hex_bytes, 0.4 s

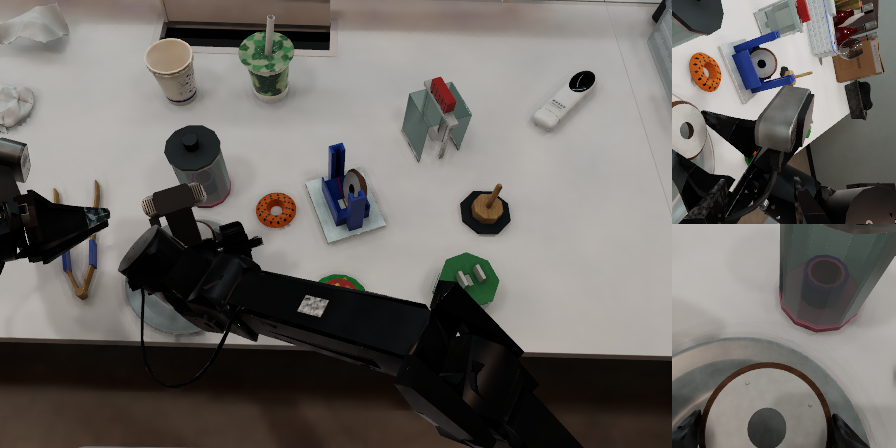R -188 674 326, -29 66 69, 93 2 36, 63. L -269 550 293, 86 33 39, 42 -89 -17, 34. Camera 737, 2 88 47, 100 -2 0

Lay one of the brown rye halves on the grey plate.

79B7CB85F68E76294A51E8008008008008008009E3
